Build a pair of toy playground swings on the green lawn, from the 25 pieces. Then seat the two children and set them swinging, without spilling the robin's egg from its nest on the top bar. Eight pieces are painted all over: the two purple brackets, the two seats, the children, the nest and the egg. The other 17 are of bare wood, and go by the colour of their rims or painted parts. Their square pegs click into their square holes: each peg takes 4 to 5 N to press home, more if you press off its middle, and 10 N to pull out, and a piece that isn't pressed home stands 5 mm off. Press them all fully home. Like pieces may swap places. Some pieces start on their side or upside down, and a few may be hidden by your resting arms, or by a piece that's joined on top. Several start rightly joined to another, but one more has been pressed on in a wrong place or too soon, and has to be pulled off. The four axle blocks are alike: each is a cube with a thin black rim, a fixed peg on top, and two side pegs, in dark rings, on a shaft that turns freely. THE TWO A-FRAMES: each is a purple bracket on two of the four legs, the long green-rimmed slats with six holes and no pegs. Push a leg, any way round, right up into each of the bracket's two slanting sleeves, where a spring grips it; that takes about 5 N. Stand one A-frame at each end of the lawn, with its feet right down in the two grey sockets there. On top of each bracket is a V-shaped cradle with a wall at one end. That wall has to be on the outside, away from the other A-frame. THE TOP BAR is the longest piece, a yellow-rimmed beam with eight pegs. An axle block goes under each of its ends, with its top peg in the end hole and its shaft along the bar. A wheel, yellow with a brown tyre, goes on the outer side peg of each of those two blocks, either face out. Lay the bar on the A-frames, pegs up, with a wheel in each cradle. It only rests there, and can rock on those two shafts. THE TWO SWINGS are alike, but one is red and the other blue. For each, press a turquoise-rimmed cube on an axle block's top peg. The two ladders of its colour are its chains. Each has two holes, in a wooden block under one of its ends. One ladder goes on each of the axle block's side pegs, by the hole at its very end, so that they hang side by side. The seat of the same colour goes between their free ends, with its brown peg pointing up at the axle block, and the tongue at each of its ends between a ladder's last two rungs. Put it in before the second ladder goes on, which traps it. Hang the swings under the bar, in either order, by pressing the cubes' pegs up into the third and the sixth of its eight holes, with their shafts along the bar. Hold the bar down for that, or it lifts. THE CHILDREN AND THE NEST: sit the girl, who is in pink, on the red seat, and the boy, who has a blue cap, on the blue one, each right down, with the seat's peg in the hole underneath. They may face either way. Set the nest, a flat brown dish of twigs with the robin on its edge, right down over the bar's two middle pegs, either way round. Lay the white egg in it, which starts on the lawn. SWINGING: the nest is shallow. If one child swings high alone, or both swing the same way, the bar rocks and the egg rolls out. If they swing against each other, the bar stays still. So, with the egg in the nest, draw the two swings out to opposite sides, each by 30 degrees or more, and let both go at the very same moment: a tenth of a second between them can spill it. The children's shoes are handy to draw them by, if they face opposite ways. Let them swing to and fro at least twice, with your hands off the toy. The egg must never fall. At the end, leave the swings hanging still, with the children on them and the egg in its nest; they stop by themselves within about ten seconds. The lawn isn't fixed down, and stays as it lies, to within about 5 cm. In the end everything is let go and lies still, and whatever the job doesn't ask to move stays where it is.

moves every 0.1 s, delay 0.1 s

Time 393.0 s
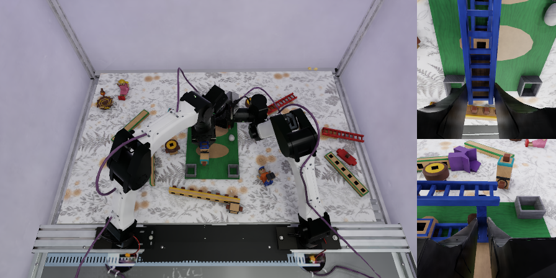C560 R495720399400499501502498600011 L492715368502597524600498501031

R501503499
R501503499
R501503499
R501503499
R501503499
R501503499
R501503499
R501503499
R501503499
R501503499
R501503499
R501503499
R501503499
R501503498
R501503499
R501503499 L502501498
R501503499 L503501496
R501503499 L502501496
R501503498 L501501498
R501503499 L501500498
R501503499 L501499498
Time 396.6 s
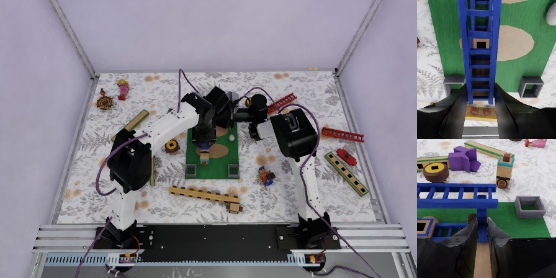C560 R495720399400499501502498600011 L492716368501597524600498501031

R501503499
R501503499
R501503499
R501503499
R501503499
R501503499
R501503499
R501503499
R501503499
R501503499
R501503499
R501503499
R501503498
R501503499
R501503499
R501503499
R501503499
R501503499
R501503499 L498502501
R501503499 L497504502499499499490
R501503499 L497505501
R501503499 L498507500
R501503498 L497507500
R501503499 L497507500
R501503499 L497507500
R501503499 L497507500
R501503499 L497507500
R501503499 L497507500
R501503499 L497505499
R501503499 L496502500
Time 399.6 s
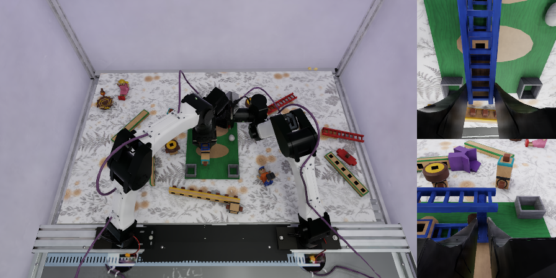C560 R495720399400499502502498600011 L493717368503597524600497501031

R501503499 L496501500
R501503498 L496501500
R501503498 L496501500
R501503499 L496501500
R501503499 L497508499
R501503499 L498514498498500502490
R501503498 L497517496497500503490
R501503499 L495519495496500504490
R501503498 L494521494495500505490
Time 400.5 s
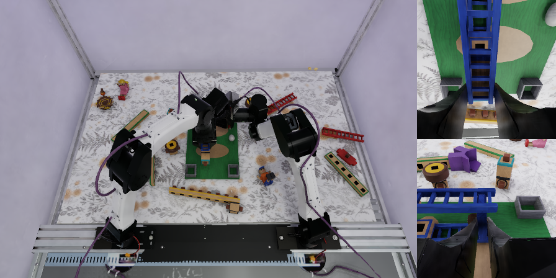C560 R495720399400499502502498600011 L493717368503597524600496501031

R501502499 L493524493494500505490
R501503499 L494523493494500505490
R501503498 L494523493494500505490
R501503499 L494522493494500505490
R501503499 L494522493494499505490
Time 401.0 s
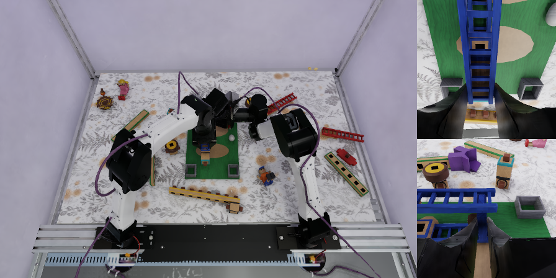C560 R495720399400499502502498600011 L493718368503597524600497501031

R501503498 L494522493494499505490
R501503499 L494522493494499505490
R501503499 L494522493494499505490
R501503499 L494522493494499505490
R501503499 L494522493494499505490
R501503498 L494522493494499505490
R501503498 L496517496496499504490
R501503498 L498511498497499502490
R501503498 L500507499499499501490
R501503499 L501503501500499500490
R501503499 L501504501
R501503498 L500505500
R501503498 L500505500
R501503499 L500505500
R501503499 L500505500
R501503498 L500505500
R501503499 L500505500
R501503499 L500505500
R501503498 L500505500
R501503498 L500505500
R501503499 L500509497497499502490
R501503499 L500513494495499504490
R501503498 L498516492494499505490
R501503499 L497520491493499506490
R501503499 L496523490493499506490
R501503498 L495525490492499507490
R501503499 L496525490492499507490
R501503499 L495525489492498507490
R501502499 L496525490492499507490
R501503498 L496525490492499507490
R501503498 L496525490492499507490
R501503499 L496525490493499507490
R501503498 L496524490493499506490
R501503499 L496524490493499506490
R501503499 L495525490492499507490
R501503499 L495525489492498507490
R501503498 L497518492494499505490
R501502498 L500512495496499503490
R501503499 L502507496498499502490
R501503499 L503501498499499501490
R501503498 L502503497
R501503499 L502504497
R501503499 L502504497
R501503499 L502504497
R501503498 L502504497
R501503498 L502504497
R501503499 L502504497
R501503499 L502504497
R501503498 L502504497
R501503498 L502504497
R501503498 L501498498
R501503499 L499491500500500500490
R501503499 L500491497499500501490
R501502498 L502491494499499501490
R501503499 L502491491498499501490
R501503499 L502493491
R501503498 L500494493
R501503498 L500495493
R501503498 L500495493
R501503498 L500495493
R501503498 L500495493
R501503498 L500495493
R501503499 L500495493
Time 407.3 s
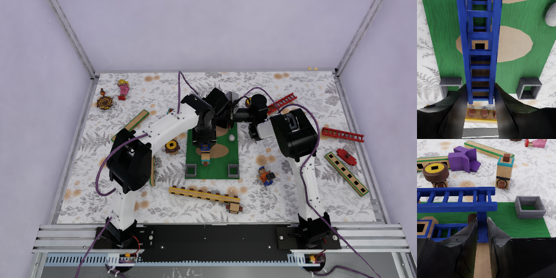C560 R495720399400499502502498600011 L493717368503597524600496503031

R501503499 L499496493
R501503499 L499497494
R501503498 L499497494
R501503499 L499497494
R501503499 L499497494
R501503499 L499497494
R501503499 L499497495
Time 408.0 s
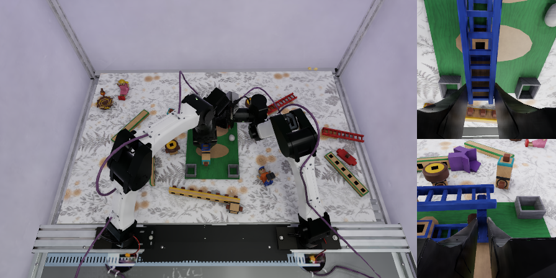C560 R495720399400499502502498600011 L493717367502597524600497504031

R501503499 L498498495
R501503499 L499499495
R501503499 L499500496
R501503499 L499500496
R501503499 L499500496
R501503499 L499500496
R501503499 L499500496
R501503499 L499500496
R501503499 L499500496
R501502499 L500500496
R501503499 L499500496
R501503499 L499500496
R501503499 L499500496
R501503499 L500500496
R501503499 L499500496
R501503499 L499500496
R501503499 L500500496
R501503499 L499500496
R501503499 L499500496
R501503499 L499500496
R501503499 L500500496
R501502499 L500500496
R501503499 L499500496
R501503499 L499500496
R501503499 L500500496
R501503499 L500500496
R501503499 L499500496
R501503499 L499500496
R501503499 L500500496
R501503499 L500500496
R501502499 L500500496
R501503499 L500500496
R501503499 L500500496
R501503499 L500500496
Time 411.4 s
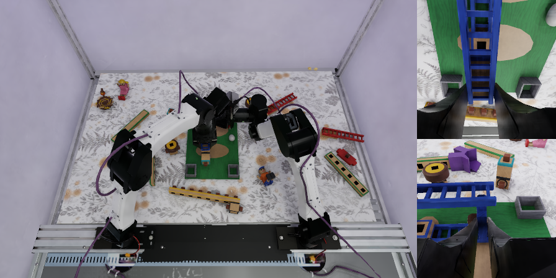C560 R495720399400499501501498600011 L493716367501597524600498503031

R501503499 L499500496
R501502499 L500500497
R501503499 L499500497
R501503499 L500500497
R501502499 L500500497
R501503499 L499500497
R501503499 L500500497
R501503499 L500500497
R501503499 L499500497
R501503499 L500501496
R501503499 L500501496
R501503499 L500503496499499501490
R501503499 L500505495
R501503499 L500506495
R501503499 L500506495
R501503499 L499506495
R501503499 L499506495
R501503499 L499506495
R501503499 L499506495
R501503499 L499506495
R501503499 L499506495
R501503499 L499506495
R501503499 L499506495
R501503499 L499506495
R501503499 L499505495
R501503499 L499505495
R501502499 L500505495
R501503499 L499505495
R501503499 L499505495
R501503499 L499505495
R502503500 L499505495
R501502500 L499505495
R501502499 L499505495
R501502499 L499505495
R501503499 L500505495
R501503499 L499505495
R501503499 L499505495
R501503500 L499505495
R501503500 L499505495
R501503499 L499505495
R501502499 L499505495
R501503499 L499505495
R501502500 L499505495
R501503500 L499505495
R501503500 L499505495
R501503500 L499505495
R501502500 L499505495
R501503500 L499505495
R501502500 L499505495
R501503500 L499505495
R501503500 L499505495
R501503500 L499505495
R501502500 L499505495
R501502500 L499505495
R501503500 L499505495
R501503500 L499505495
R501503500 L499505495
R501503500 L499505495
R501503500 L499505495
R501503500 L499505495
R501502500 L500505495
R501502500 L499505495
R501502500 L499505496
R501503500 L499505496
R501503500 L499505496
R501502500 L499505495
R501502500 L499505495
R501503500 L499505496
R501503500 L499505496
R501502500 L499505495
R501503500 L499505495
R501503500 L499505495
R501503500 L499505495
R502502500 L500502502500497502490
R501502500 L501500508501496502490
R501502500 L501500508501496502490
R501503500 L501500511503496502490
R501502500 L500502514504495501490
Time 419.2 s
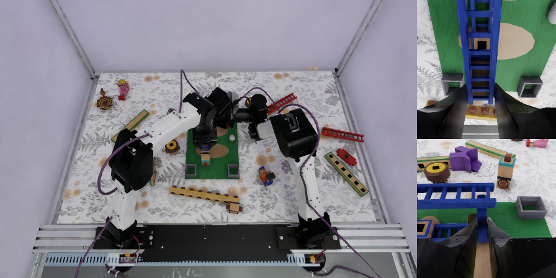C560 R495720398400499501501498600011 L493716367500597523600499503031

R502503500 L500503514505496500490
R502503500 L500504514504496500490
R501502500 L501506511504496501490
R501502500 L502508509503497501490
R501503500 L502508509503497501490
R501502500 L502508506502497501490
R502502500 L501509503501497501490
R501503500 L501509502500497501490
R501503500 L501509500
R501502500 L501509499499498501490
R501502500 L501509499
R501503500 L501509499499498501490
R501503500 L501509499499498501490
R501502500 L501509499499498501490
R502502500 L501508499
R501503500 L501508499
R501503500 L501509499499498501490
R501503500 L501508499
R501502500 L501509499499498501490
R501502500 L500506503500497501490
R501503500 L499504506501496501490
R502503500 L499503509502496501490
R501502500 L500503511503496500490
R501503500 L500502513504496500490
R501502500 L500502514504496500490
R502502500 L500502514504496500490
R501502500 L501502514504496500490
R501503500 L501502514504496500490
R501503500 L501502514504496500490
R502502500 L501502514504496500490
R501502500 L501502514504496500490
R501502500 L500501513504496500490
R501503500 L500500511504496499490
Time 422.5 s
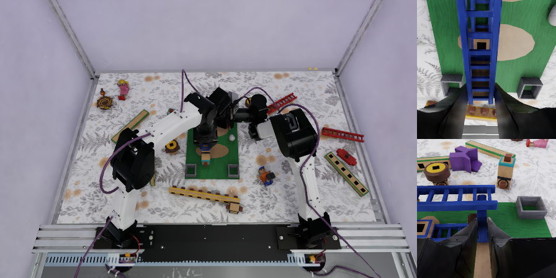C560 R495720398400499501501498600011 L493717367499597523600500504031

R501503500 L500499510504497499490
R502503500 L500500510504497499490
R501502500 L500500510504497499490
R502502500 L500500510504497499490
R502502500 L500500510504497499490
R501502500 L500499510504497499490
R501502500 L501499509504497499490
R501503500 L501500509504497499490
R501502500 L500500509504498499490
R502502500 L500500509504498500490
R501502500 L500500509504498500490
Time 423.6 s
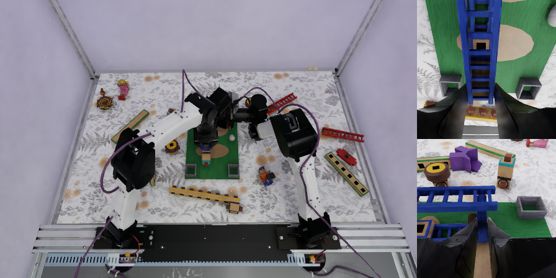C560 R495720398400499501501498600011 L494717367499597523600500505031

R501503500 L500500509504498500490
R501502500 L500499509504498500490
R502502500 L500499509504498500490
R502503500 L500499509504498500490
R501503500 L500500509504498500490
R502502500 L500500509504498500490
R503500501 L499500509504498500490
R505498502 L498501508504497500490
R505498502 L498503508503497500490
R504498502 L497505507503497501490
R503498501499501499514 L497507507503497501490
R503498501499500499506 L496508507503498501490
R503497501499501500505 L495510507502498502490
R503491502503500501500 L496510506
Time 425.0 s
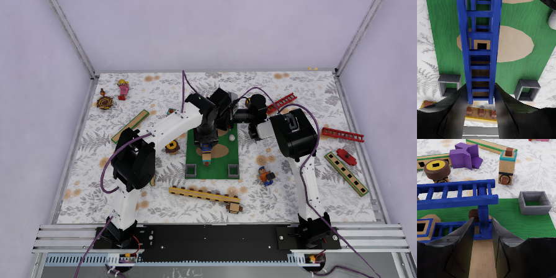C560 R495723398400501501501504600017 L494717367499597523600500507031

R502487502505500502500 L495510505502499502490
R502486502506500502500 L495511505501498502490
R502486502506500502500 L495512505501500502490
R502486502506500502500 L495512505501502502490
R503485503506500502500 L494514504501500503490
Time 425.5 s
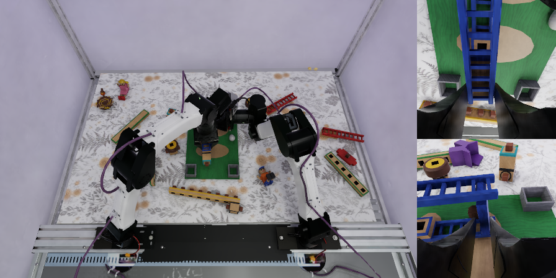C560 R495723398400502501501505600017 L494717368498597523600500508031

R502485502507500502500 L493516503500498503490
R502485502507500502500 L493518503500500503490
R502484502507500502500 L493520502499502504490
R503484502507500502500 L492521501499501504490
R503484502507500503500 L491523501498499505490
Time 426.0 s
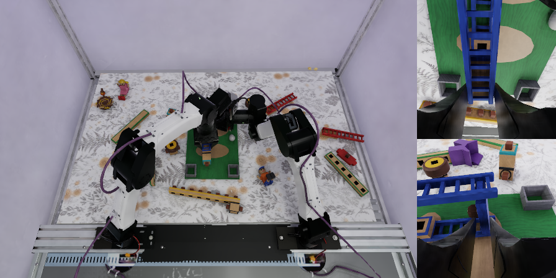C560 R495724398400502502502506600017 L494717368499597523600500508031

R502484502507500503500 L491523501498500505490
R502483502508500503500 L491523501498501505490
R502483502508500503500 L491523501498501505490
R502483502508500503500 L491523501498500505490
R502483502508500503500 L491523501498500505490
R502483502508500503500 L491523501498500505490
R503483502508500503500 L491523501498500505490
R503483502507500503500 L491523501498500505490
R502483502507500503500 L493519502499500504490
R502483502508500503500 L494516503500500503490
R502483502508500503500 L494513504
R502483502508500503500 L495512505501500502490
R502483502508500503500 L496509506
R502483502507500503500 L497506506502500501490
R502483502508500503500 L498504507503500500490
R502483502508500503500 L498505507503500500490
R502483502508500503500 L497505507503500500490
R503483502508500503500 L497505507
R503483502508500503500 L497505507
R502484502507500503500 L497505507
R501484501507499502500 L497505507
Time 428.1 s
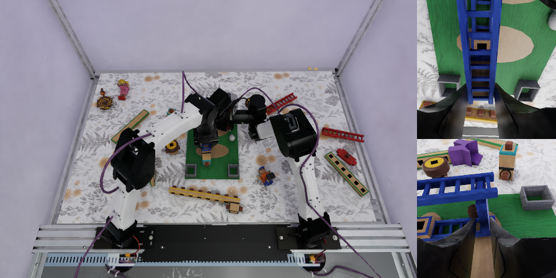C560 R495723398400502502502505600017 L494717368499597523600500508031

R501484501507499502500 L497505507
R501484501507499502500 L498505507
R501484501506499502500 L498505507
R501484501506499502500 L498505507
R501485501506499502500 L498505507
R501484501506499502500 L497505507
R501484501506499502500 L498505507
R501485501506499502500 L497505507
R501484501506499502500 L497505507
R501484501506499502500 L498505507
R501484501506499502500 L498505507
R501484501506499502500 L498505507
R501484501506499502500 L498505507
R501485501506499502500 L498505507
R501485502506500502500 L498505507
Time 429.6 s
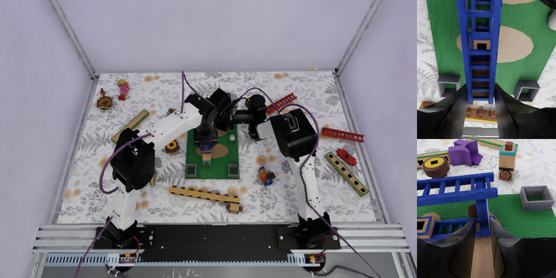C560 R495723398400502502502505600017 L494717367499597523600499508031

R501486502506500502500 L498505507
R501487501505500502500 L498505507
R501487501505500502500 L498505507
R501488501504500502500 L498505507
R501489501504500501500 L497505507
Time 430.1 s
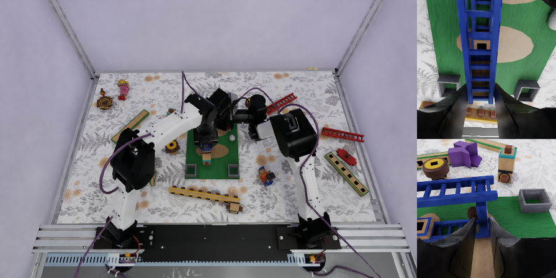C560 R495722398400501502502502600017 L494717367499597523600499508031

R501489501503500501500 L498505507
R501490501 L498505507
R501490501 L498505507
R501490501 L496510502499500502490
R501490501 L494516498495501503490
R501490501 L492520497494500504490
R501490501 L491523496493500505490
R501490500 L491527495493500506490
R501491500 L489531493492500507490
R501494500 L490528495491500506490
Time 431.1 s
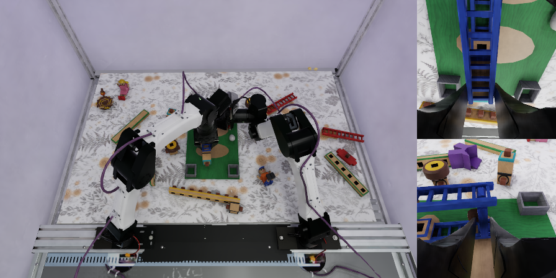C560 R495720399400500502502500600017 L494719368498597523600500508031

R501498500 L500500500500500500490
L500500500
L500499500
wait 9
R500500500500500500507
R500500500500500500507
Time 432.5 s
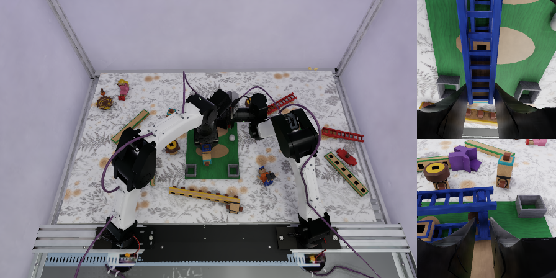C560 R495720399400500502502499600018 L494719368498597522600500508031

R500500500500500500506
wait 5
R508500500
R517501501
R529499501
R538497501
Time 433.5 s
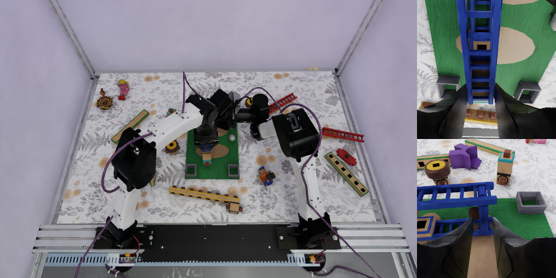C560 R499721399400500502502500600024 L494719368498597522600500508031

R536482497495502499500 L500499500500500500523
R529470493490503499500 L500497500500500500523
R516470492490502499500 L500497500500500500522
R507468491485503498500 L501497501
R504475490478506496500 L502497502
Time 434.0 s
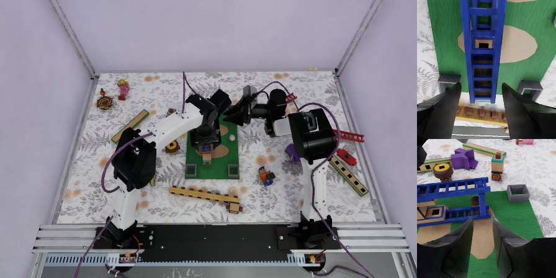C560 R511708399400500507507502600024 L493719367497598521600501508053

R502480488472508494500 L503497503
R499477488470510493500 L503497503
R497479490470511492500 L503489502
R495485489469512491500 L503482501
R493489490468513490507 L503469499
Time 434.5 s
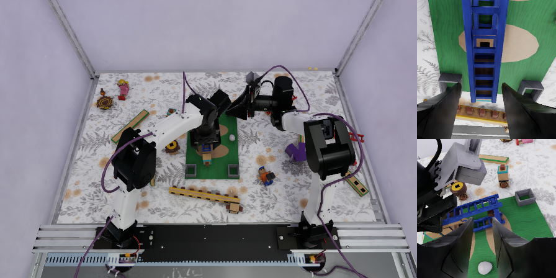C560 R513695394402508515517526595024 L492718366496598520600502508053

R490487489469513489507 L505458499503500498500
R488486489472512489509 L494455499507500498500
R490488489475512489505 L481456496510500500500
R491493490477510489500 L472460495512500501500
R491497490478510489505 L463464495514500501500
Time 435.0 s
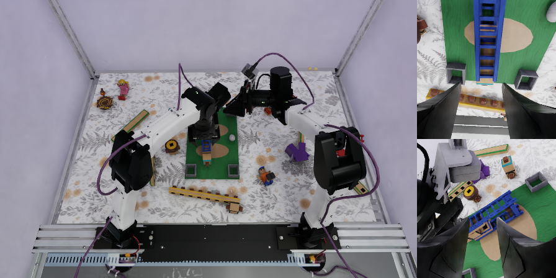C560 R510687390406524524533547582035 L490707365497597525600501509053

R491498490479510489500 L457472499515500501500
R491497489481510489500 L453481502514501501500
R490496488482510488500 L454485507516501501500
R490495488484510488500 L457485510517503500500
R490496488484510488500 L459486510517503500500
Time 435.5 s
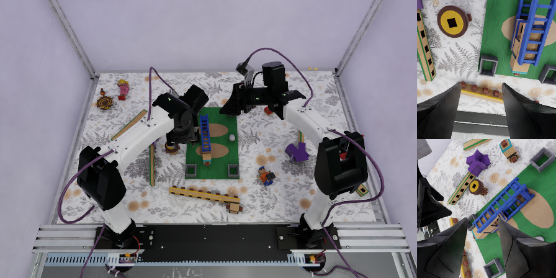C560 R507685386413541528548557567039 L471701360493594534599503512053

R491500487484510487508 L459486511517504500500
R491501487485510487508 L459487512517504500500
R491503488486510486506 L459488512517504501500
R491507487486510486505 L459489512517504501500
R491510488486510485505 L458489512517504502500
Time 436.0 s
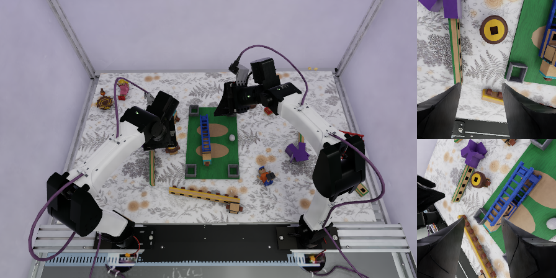C560 R504683381422556529562558553048 L453700358493589545599501513053

R491514489486511485500 L458489512517504502500
R491519490486511484505 L459488511517505502500
R491525490486511483500 L460488511517506501500
R491529491486511482500 L461489511517507501500
R492531490487511481505 L462489512518507501500
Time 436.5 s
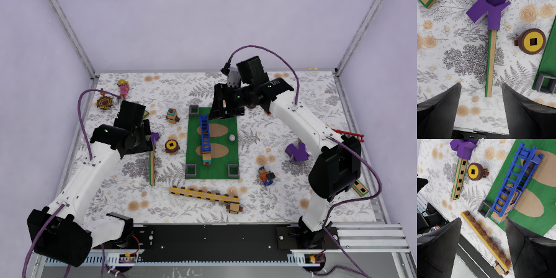C560 R501685376435570529575553539055 L434699356489582556599502517053

R492532490488510480505 L463488512518508502500
R493532491489510480500 L466487513518509502500
R492537489490511478505 L472484514520509503500
R492543487490512475505 L478484515521510503500
R492551485491513472500 L490484516517510503500
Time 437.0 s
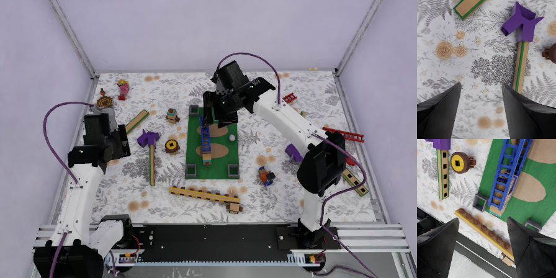C560 R497693372454585527588540526064 L418700354487574566598501519053

R493554486493513471500 L498484518514509503500
R499544491495510477500 L503484519511509503500
R503539494497509479500 L503487517509507502500
R504532497499508481500 L503489514508506502500
R501530497500507482500 L502489514508505502500
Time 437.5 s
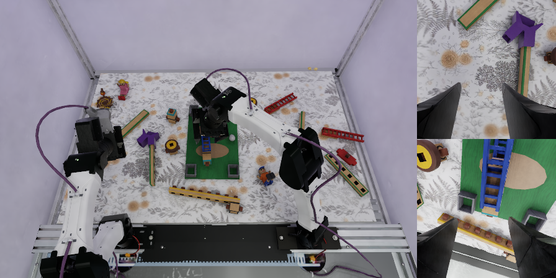C560 R495706367478594525597519515064 L416698355489570571599501515053

R499531495499506483500 L502489513507505502500
R500526494499504486500 L502489513507505502500
R502523496499503488500 L502489513507504501500
R503519498500503490500 L502489513507504501500
R502519498500502491500 L502489513507504501500
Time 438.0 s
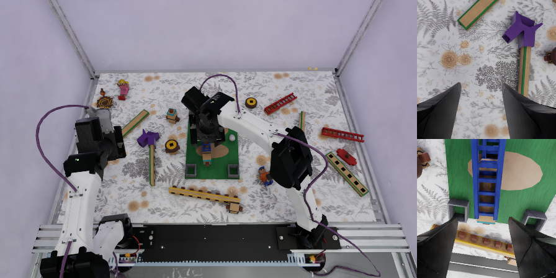C560 R494712366489596526599508511064 L416698355489569571599501514053

R501521497499502491500 L502489513507504501500
R500523496499501490500 L502489513507504501500
R500524496499501490500 L502489513507504501500
R501522496499501491500 L502490512507504501500
R501517497499501492500 L501491510506503501500
